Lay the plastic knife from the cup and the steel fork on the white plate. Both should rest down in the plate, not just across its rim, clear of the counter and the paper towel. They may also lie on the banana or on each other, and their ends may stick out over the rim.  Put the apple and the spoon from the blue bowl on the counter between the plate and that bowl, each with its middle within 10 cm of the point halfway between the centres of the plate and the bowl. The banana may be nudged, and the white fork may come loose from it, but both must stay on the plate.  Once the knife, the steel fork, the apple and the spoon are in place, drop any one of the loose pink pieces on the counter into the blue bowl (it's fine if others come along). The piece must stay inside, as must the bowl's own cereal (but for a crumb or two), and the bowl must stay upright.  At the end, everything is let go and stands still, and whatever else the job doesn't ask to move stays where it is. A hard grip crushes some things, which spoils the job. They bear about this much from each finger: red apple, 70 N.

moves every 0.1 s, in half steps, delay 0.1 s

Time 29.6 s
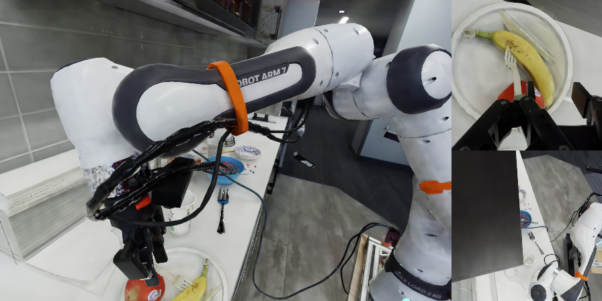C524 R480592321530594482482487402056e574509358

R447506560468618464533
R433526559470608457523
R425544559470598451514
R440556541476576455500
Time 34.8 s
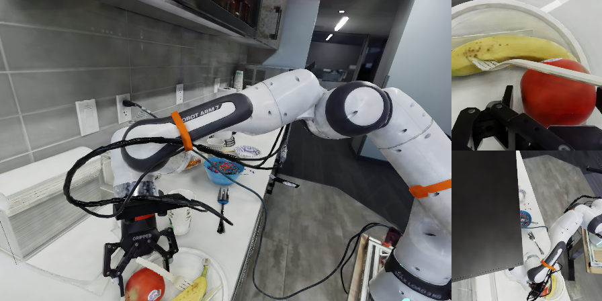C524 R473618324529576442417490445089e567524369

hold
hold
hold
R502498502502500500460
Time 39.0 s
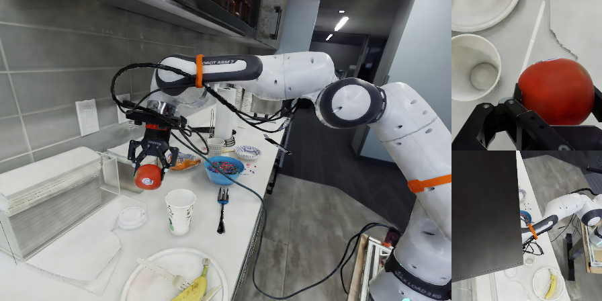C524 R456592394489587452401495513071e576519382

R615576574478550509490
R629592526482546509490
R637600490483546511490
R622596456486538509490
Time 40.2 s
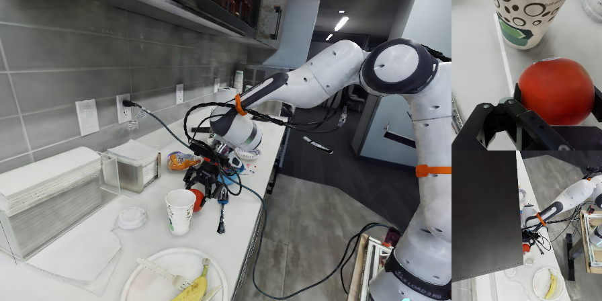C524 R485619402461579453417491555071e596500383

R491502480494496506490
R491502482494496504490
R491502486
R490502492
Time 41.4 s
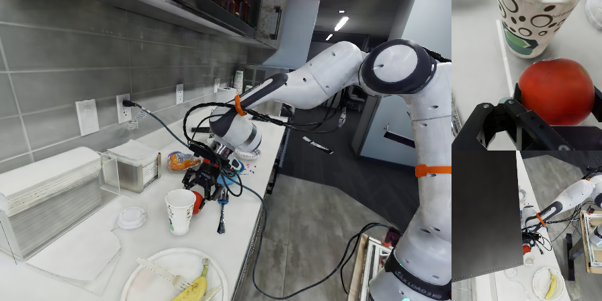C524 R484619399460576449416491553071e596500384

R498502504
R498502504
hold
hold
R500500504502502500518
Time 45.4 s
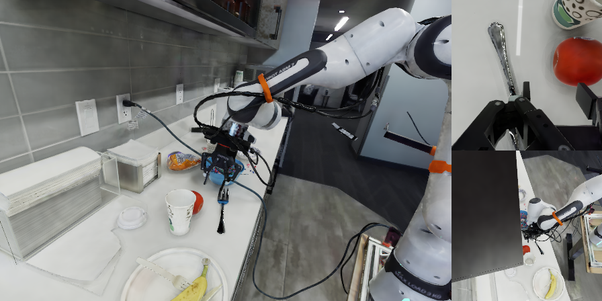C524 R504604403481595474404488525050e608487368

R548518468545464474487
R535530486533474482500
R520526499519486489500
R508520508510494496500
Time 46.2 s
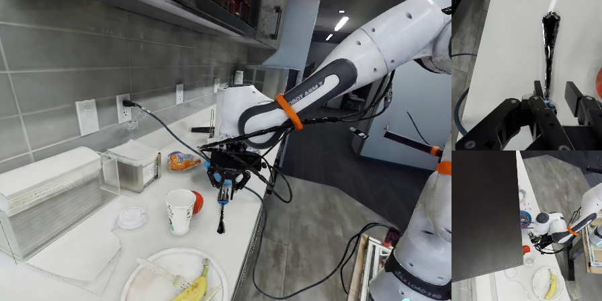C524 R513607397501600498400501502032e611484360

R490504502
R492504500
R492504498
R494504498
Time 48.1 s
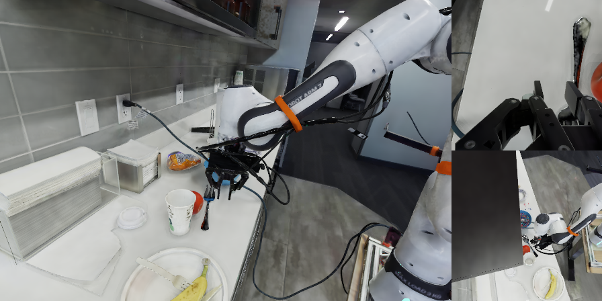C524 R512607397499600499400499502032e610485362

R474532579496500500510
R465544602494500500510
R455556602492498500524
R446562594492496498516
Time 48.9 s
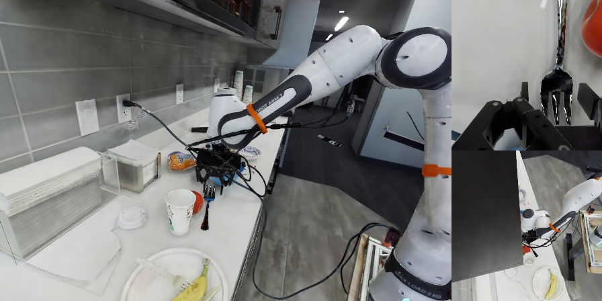C524 R501620418499600495400499505059e597495376

R494548506498494498500
R496542502500494498500
R496526504
R496514506
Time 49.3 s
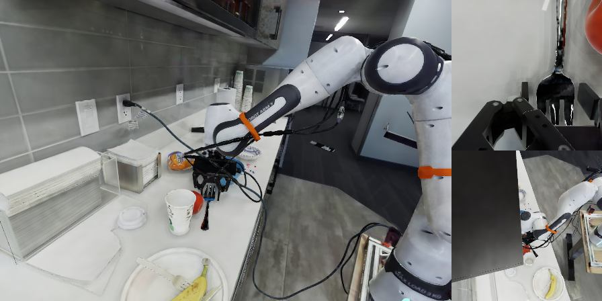C524 R501626418500600493400500505059e594499379

R498508504
R500508502
R500508502
R500508502
R500508502
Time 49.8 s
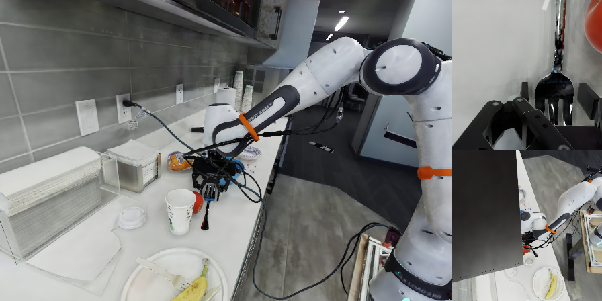C524 R500626419500600494400500504059e593499379

R500508502
R502508500
R502508500
R502508500
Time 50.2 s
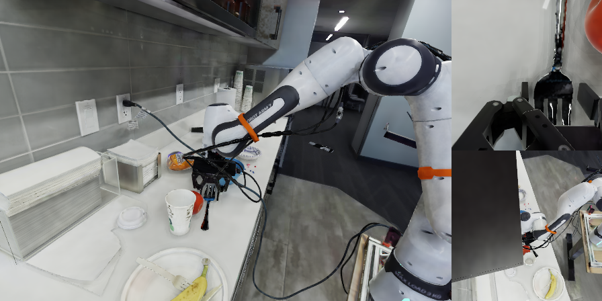C524 R500626419500600494400500503059e593499379

R502508500
R502502498500500500460
R502496498500500500460
R504498498500500500460
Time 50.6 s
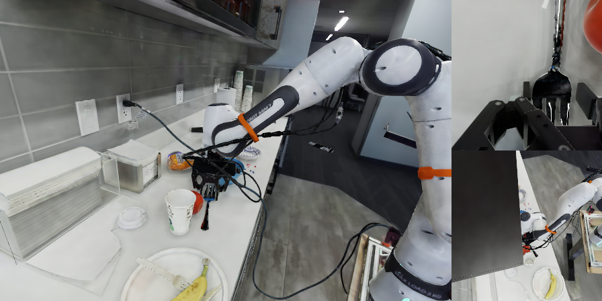C524 R499626419500600495400500502045e593499379

R508498496498500500460
R508496496498500500460
R508496496498500500460
R508496496498500500460
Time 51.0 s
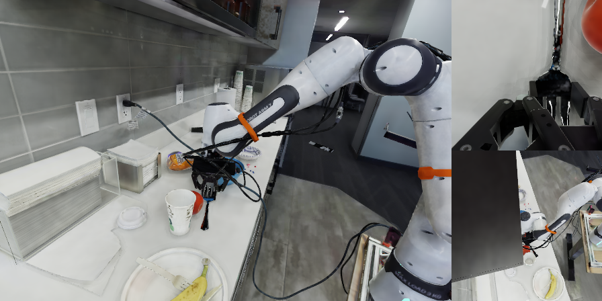C524 R499626419500600495400500502043e593499378

R508496496
R508496496
R508496496
R512478493
R517460487
R532432467494502502490
R546404450492504502490
R558368415486510503490
R563344387484516503490
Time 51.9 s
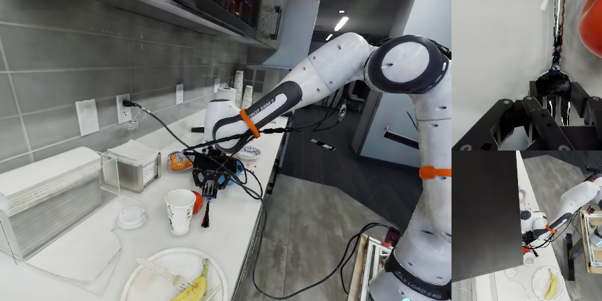C524 R501619416499600492400499504043e597495375

R547332364484528503490
R529332355484536503490
R503350344488546501490
R484368339490550500490
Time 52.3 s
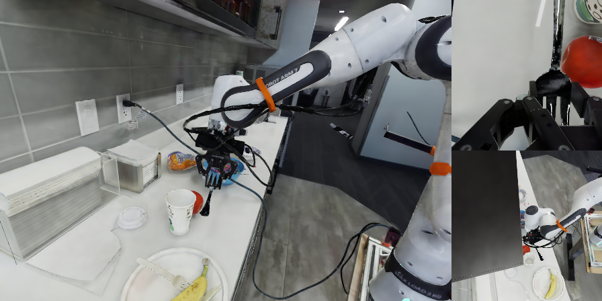C524 R501597399494599485402497518043e606487364

R468400328494552498490
R458424322496554496490
R448462323500558494490
R438490329504562492490
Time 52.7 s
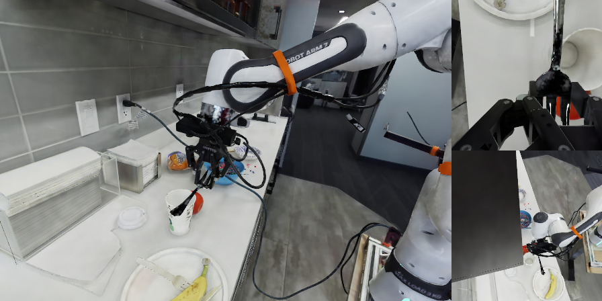C524 R494585373491599486409498541043e610484356

R427534354508564490490
R414570374510566490490
R420600404506556494490
R431616425502546496490
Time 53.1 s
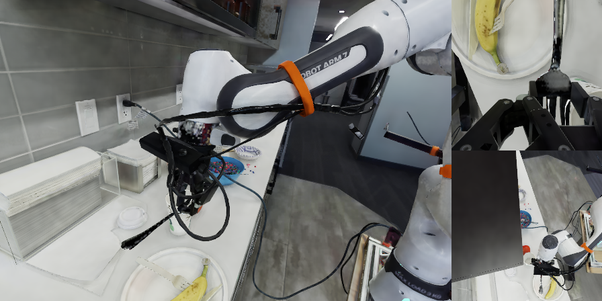C524 R485592352493600494424498565043e603487354

R461620446496524502490
R488616459494508508490
R511598473491492512490
R533584480491484514490
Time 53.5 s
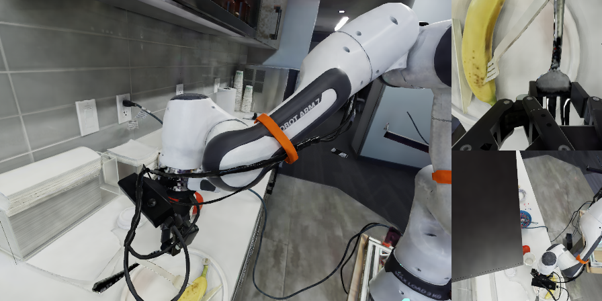C524 R480612344491599491429500570043e593492357

R537560488493482512490
R534544494494486510490
R524518495496492506490
R514500495496498504490
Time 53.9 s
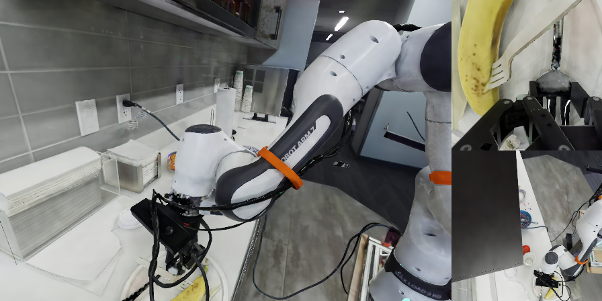C524 R484622343488599489424497564043e590494358

R508488494
R504484494
R506484494
R506484494
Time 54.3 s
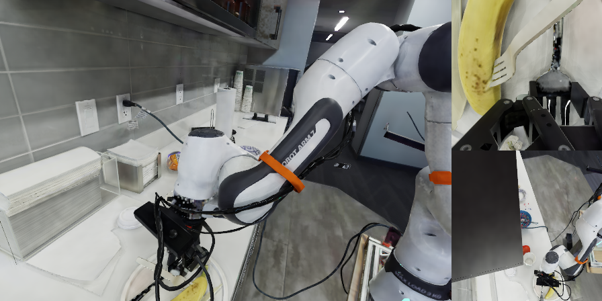C524 R485624343487599489423497564043e590494358

R506486496
R508486498
R508490500
R508492500
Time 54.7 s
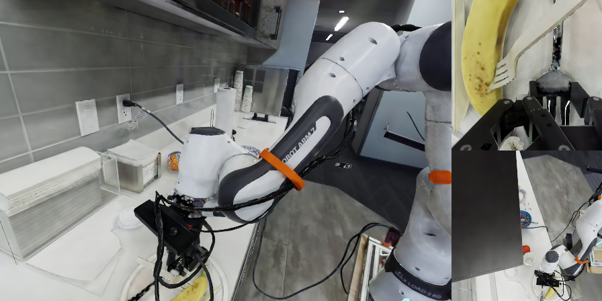C524 R485622342486598487423498564042e591494359

R506496500
hold
hold
hold
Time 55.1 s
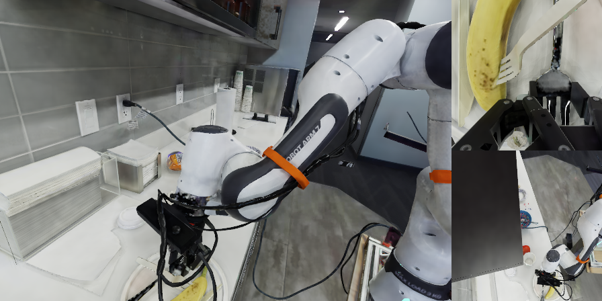C524 R486622342486598488423497564042e592493358

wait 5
R498508500
R498514500
R498514500500500500514
R498512500500500500511
R496512500500500500511
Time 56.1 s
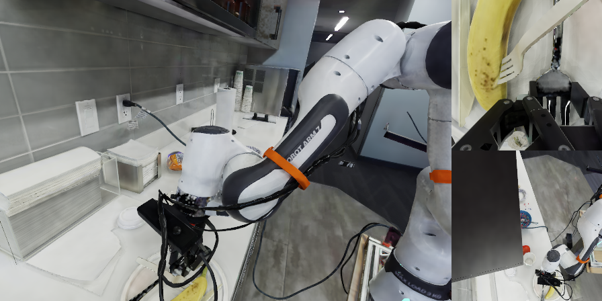C524 R486622342486598487423497564049e592493358

R496510502
R496510502
R496510500
R496510502
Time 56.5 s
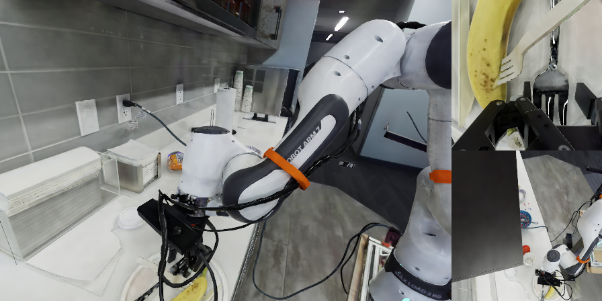C524 R486622342486598487423497564054e592493358

R496508502
R496506500
R496502500
R496500500
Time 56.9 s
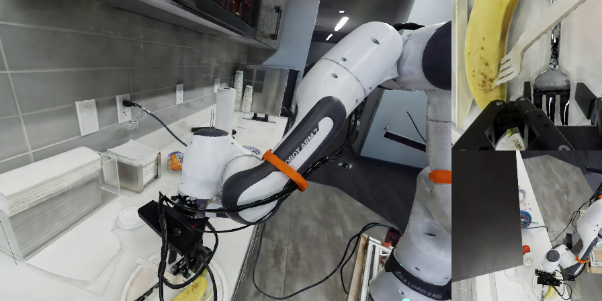C524 R486623342486598487424498565054e592493359

R496498500
R496498500
R496498500
hold
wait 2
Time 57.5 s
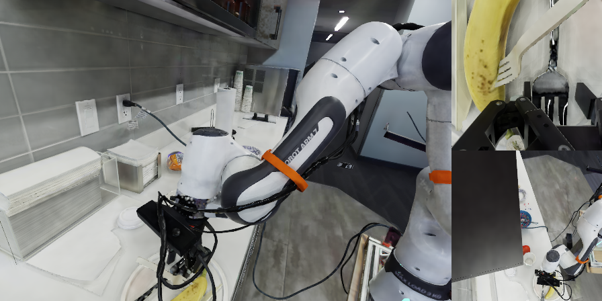C524 R485623342486598487423497564054e591493359

hold
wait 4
R510484502
R518468507500496500500
R545452516504490500500
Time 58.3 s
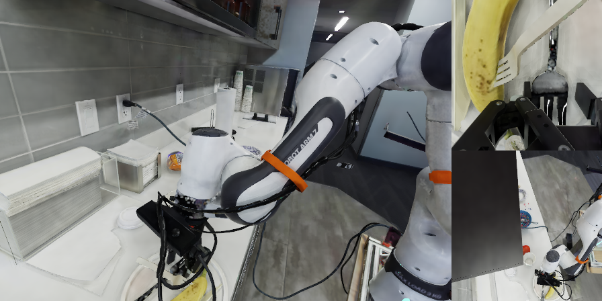C524 R485623342486598488423497564054e592493358

R573438525506484500500
R610426551510472502500
R641422573512462503500
R651422609514454501495
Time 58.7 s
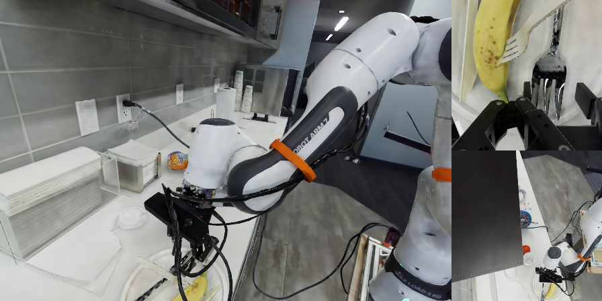C524 R492616347486598489415494553054e600488356

R648422635516448501495
R629426654516446499491
R610432663514444499495
R594438667510442496490
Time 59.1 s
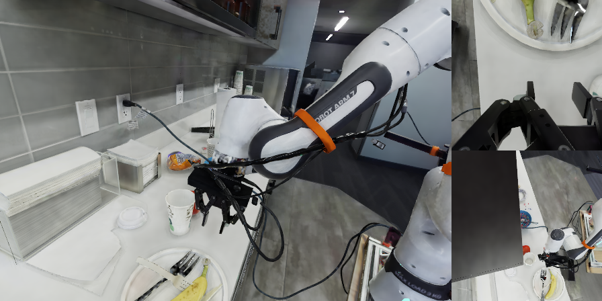C524 R508605370489599494404491527043e615482352

R582444666506440494495
R572448666504440492494
R560446665504440492500
R556446667504438492500
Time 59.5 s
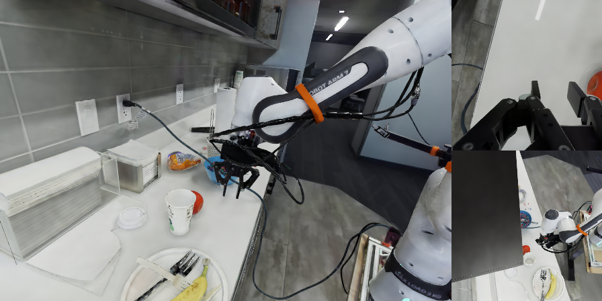C524 R517598393493600495400493501037e620481353

R554446667502438490500
R549452656500442490500
R543460648500444490500
R532482620498454492500
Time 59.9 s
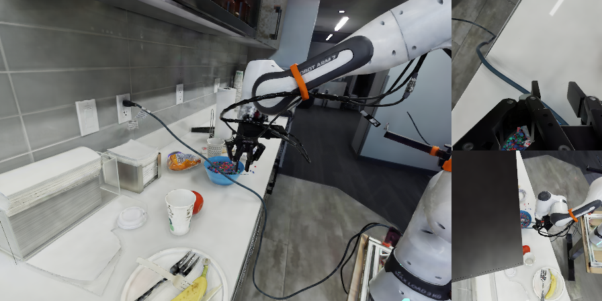C524 R527589421499600497405498468037e620481358

R524502591498464494500
R512510553498476494500
R505510524498486496500
R500504506498492498500
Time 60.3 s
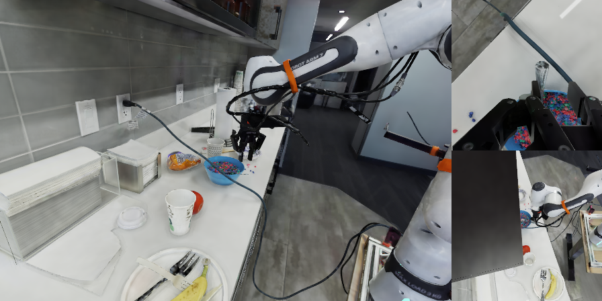C524 R530589432501600497411500455037e618482363

hold
R502496498
R504498498
R504498498
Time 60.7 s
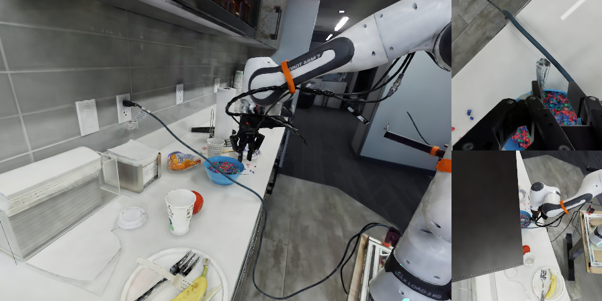C524 R529589432502600496411500453037e617483363

hold
hold
hold
hold
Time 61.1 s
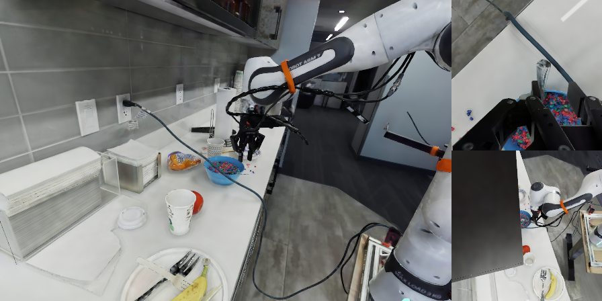C524 R530589432502600496412500453037e617483364

hold
hold
hold
R502530504490500494500
R504560508480500489500
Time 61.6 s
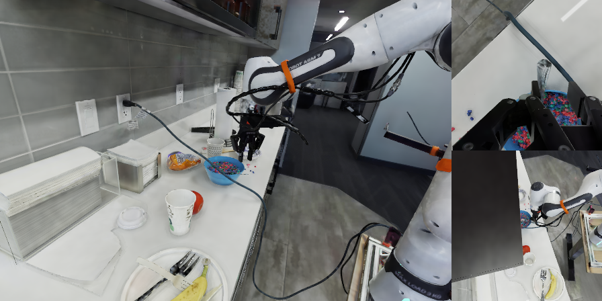C524 R530589432503600495412500453037e616483365

R502578510478500489500
R493590514478500491500
R490582508484502495500
R488568499490502500500
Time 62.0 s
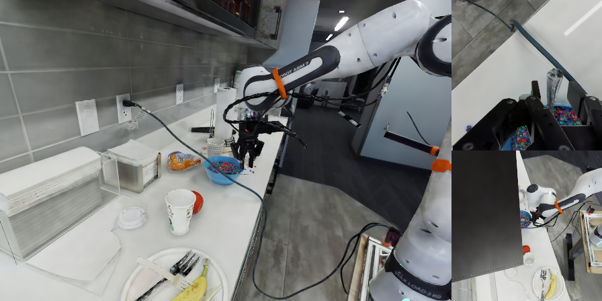C524 R532600433509599487412502452037e612486370

R486540497494502502500
R486520499
R484506499
R484502501
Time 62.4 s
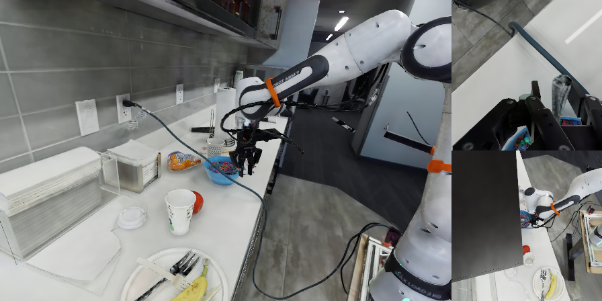C524 R533605433511598485412502452037e609488373

R486502499
R486504499
R488506499
R492506500
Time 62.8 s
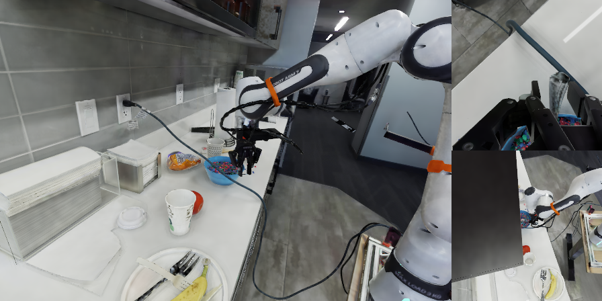C524 R531605433509598485412501452037e609488373

R496506500
R498504500
hold
hold
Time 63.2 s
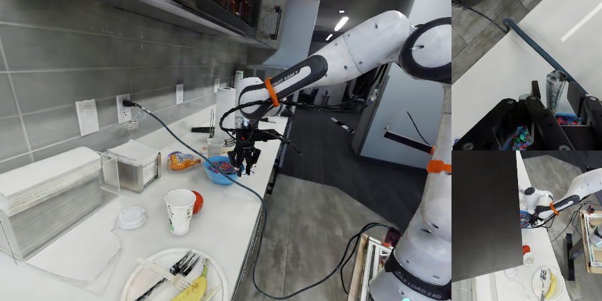C524 R531605433508598484412500453037e609488374

hold
hold
R502498500500500500463
R502498500500500500463
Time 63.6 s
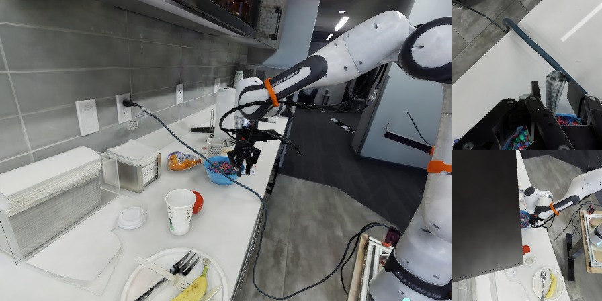C524 R531605433508598484412500453036e609488374

R502498500500500500466
R500498498500500500477
R500498498500500500483
R500498498500500500483
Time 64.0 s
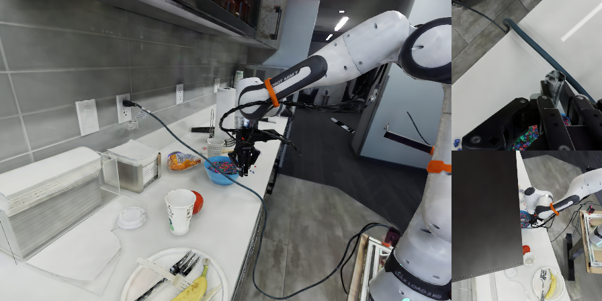C524 R531605433508598484412500453018e609488373

R504484490500500500483
R509472482
R511454475502500502490
R514440467506498504490
R510440450519496515490
R505446438531492523490
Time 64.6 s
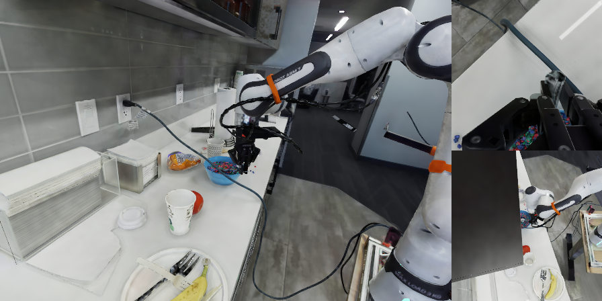C524 R529600431505599487412498452018e612486369

R506464416548496534490
R513480396560500541490
R528496379562506539490
R540506368559508533490
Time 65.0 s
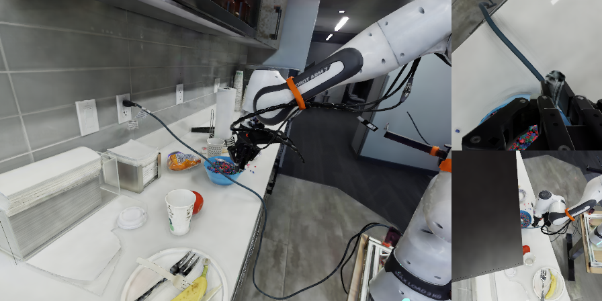C524 R524596421485598511414493450018e621481356

R529520363549504524490
R512532368541498518490
R493548400528498509490
R481560431514500501490
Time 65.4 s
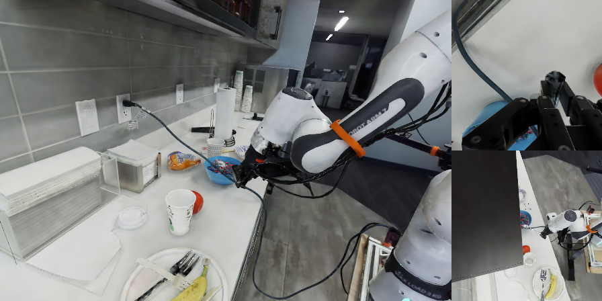C524 R524600402475592529415494448018e628479344

R462580462496506490490
R439596479483510483490
R426600488475510479490
R418596492473510479490
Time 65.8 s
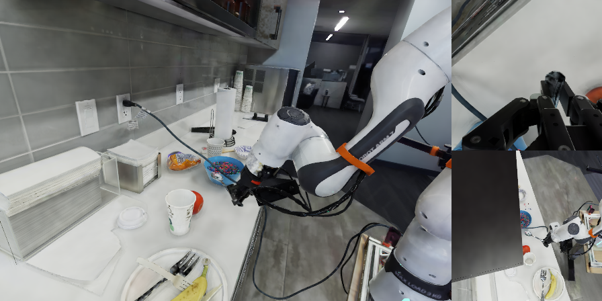C524 R520611393481594530414499450018e620481349

R432584497479508485490
R448572500484506489490
R468548500492504494490
R482526505
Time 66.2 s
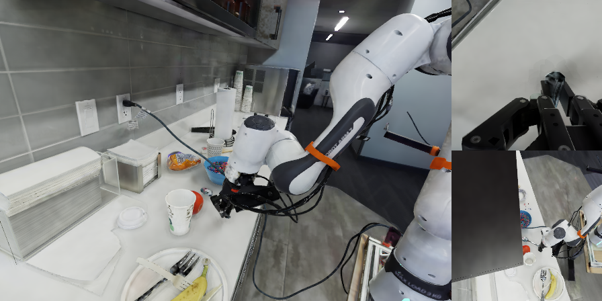C524 R513622392488597520412499452018e610485364

R490510508
R494500508
R498498508
R498498506
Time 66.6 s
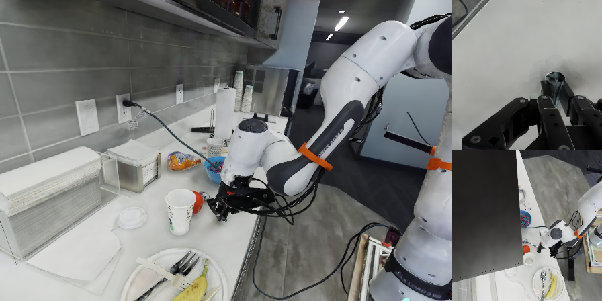C524 R511623392488597519412499452018e608487367

R498500504
hold
hold
R498502496
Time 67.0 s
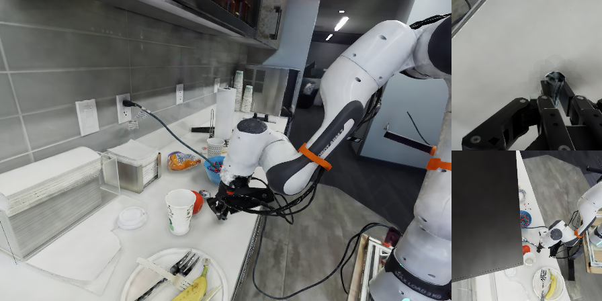C524 R511623393489597521412500453018e608487368

hold
hold
hold
hold
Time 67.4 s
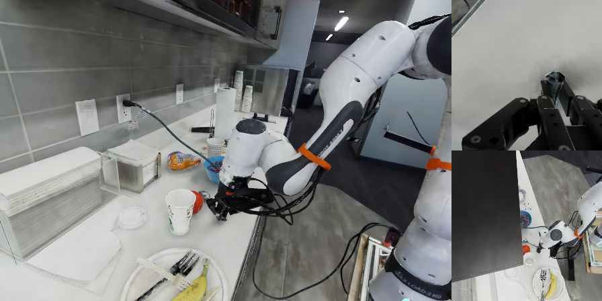C524 R511623393489597521412500453018e608487368

hold
R502498502500500500517
R502498502500500500517
R502498502500500500517
R502498502500500500508
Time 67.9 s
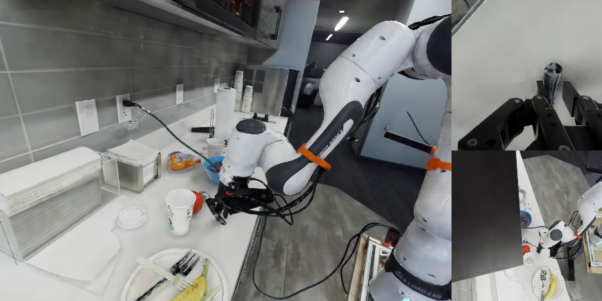C524 R511623393489597521412500453031e608487368

hold
hold
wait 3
R506482502
R510466504
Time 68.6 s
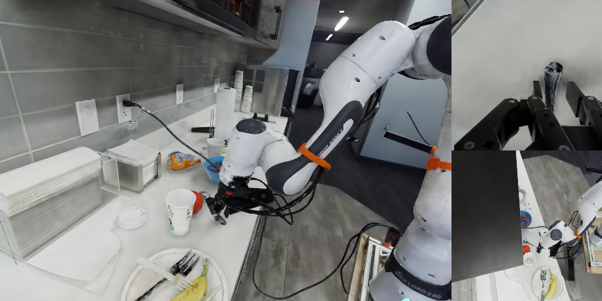C524 R511623393489597521412500453034e608487368

R523450523498502500500
R536438542498504500500
R558426579496508500500
R579418608496510498500
